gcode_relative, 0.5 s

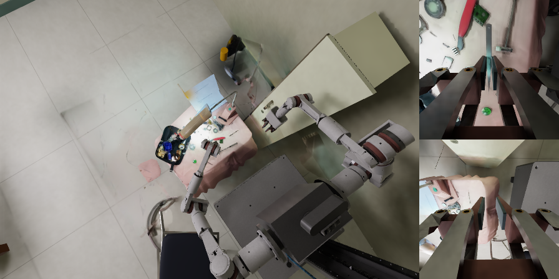R 409 -194 283, 1 9 -100, -100 0 -1, 19. L 515 84 49, 1 -18 -98, -100 0 -1, 8. Camera 305 258 1436, 19 -14 -97, -57 -82 0

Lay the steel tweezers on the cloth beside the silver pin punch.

T1 G91 G1 X0.0 Y0.0 Z0.0 A0.0 B0.0 C0.0 S20.1
T2 G91 G1 X-1.6 Y-18.9 Z2.7 A-0.4 B-0.3 C-0.4 S1.6
